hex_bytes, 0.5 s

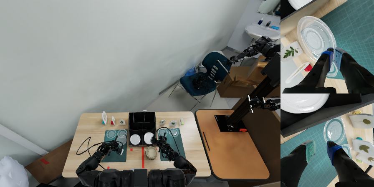R 145 1151 459, -8 76 64, 32 -59 74, 17. L -216 1147 412, 31 85 44, -42 53 -73, 1. Camera 1241, -2 76 65, 100 2 0

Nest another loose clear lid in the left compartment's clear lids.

7137F1AC77F97DA83DD16C0B584B37857515321FFF
